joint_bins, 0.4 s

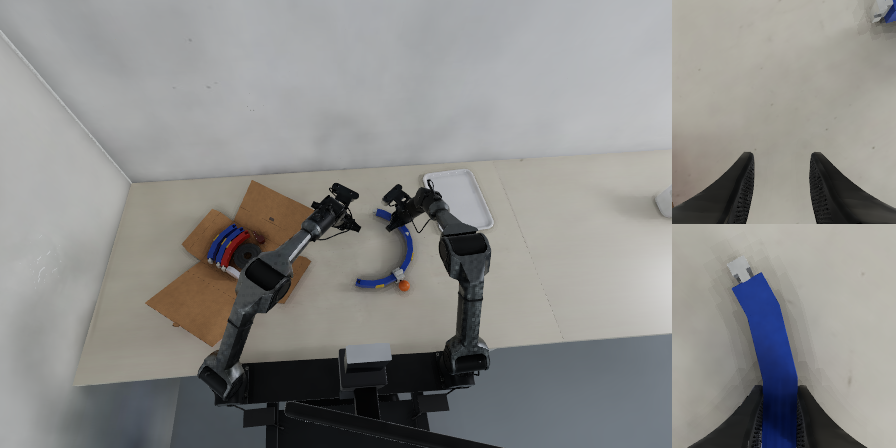R joints 3 129 -89 23 41 -54, 482 -220 30, 24 24 -94, 66 -75 -2, 18. L joints -40 132 -112 12 53 -10, 454 -17 105, 39 -11 -91, -53 -84 -13, 32. Camera -99 27 1070, 49 -3 -87, -7 -100 0

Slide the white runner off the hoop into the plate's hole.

130 148 90 127 151 114 0 110 132 127 135 122 107 95
